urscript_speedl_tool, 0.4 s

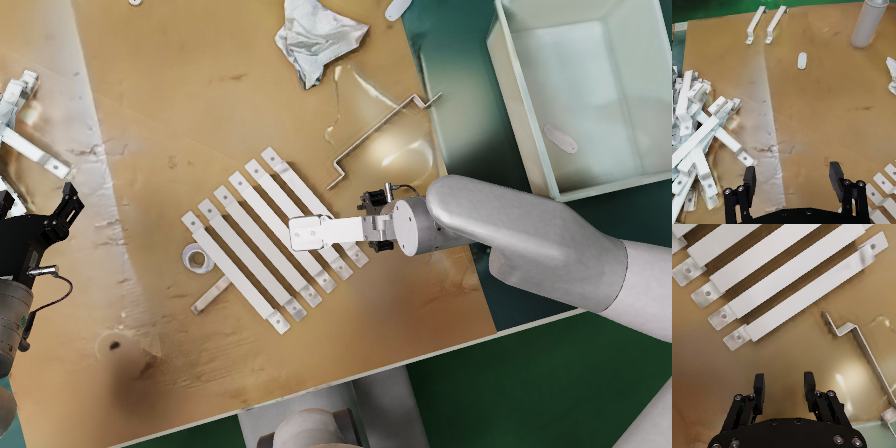R 82 740 53, -20 98 7, -17 -10 98, 37. L -342 601 69, -11 59 80, 99 0 14, 71. Camera 874, 4 100 6, 100 -4 0

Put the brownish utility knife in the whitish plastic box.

speedl(in_tool([0.112, -0.030, 0.035, 0.08, 0.00, -0.23]), a=5) # right
rq_move(120) # right
speedl(in_tool([0.000, 0.000, 0.000, 0.00, 0.00, 0.00]), a=5) # left
rq_move(0) # left
